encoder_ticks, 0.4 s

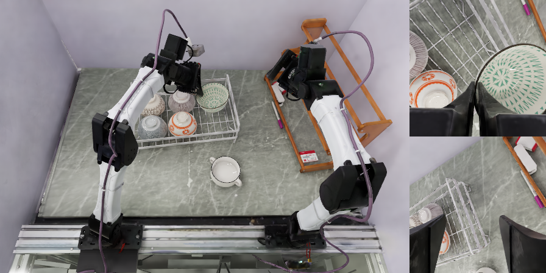R joints 6 90 90 -32 3 35, 452 -243 299, 84 4 -54, -25 -85 -45, 74. L joints -24 126 127 -52 23 -10, 457 19 218, 37 -61 -70, -48 -77 42, 5. Camera -181 36 967, 52 -4 -85, -1 -100 4
2120,3077,3069,1683,2082,2442,74,1775,3478,3491,1458,2309,1938,5

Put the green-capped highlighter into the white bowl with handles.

2102,3199,3215,1406,2250,2170,73,1741,3508,3557,1358,2176,2014,0
